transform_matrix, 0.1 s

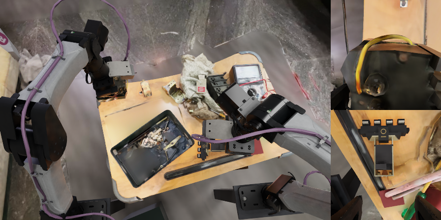R 172 -184 137, 2 4 -100, 98 -18 1, 53. L 408 177 87, 0 -12 -99, -99 -16 2, 78. Camera 53 21 798, 33 -3 -95, -9 -100 0
right matrix: 0.175 0.984 0.016 0.172 0.984 -0.175 0.036 -0.184 0.038 0.010 -0.999 0.137; gripper: 0.053
left matrix: 0.158 -0.987 0.002 0.408 -0.980 -0.157 -0.124 0.177 0.122 0.018 -0.992 0.087; gripper: 0.078

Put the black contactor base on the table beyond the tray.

right matrix: 0.174 0.985 0.016 0.173 0.984 -0.175 0.037 -0.184 0.039 0.009 -0.999 0.137; gripper: 0.054
left matrix: 0.148 -0.989 0.020 0.414 -0.974 -0.149 -0.168 0.170 0.169 0.006 -0.986 0.080; gripper: 0.068
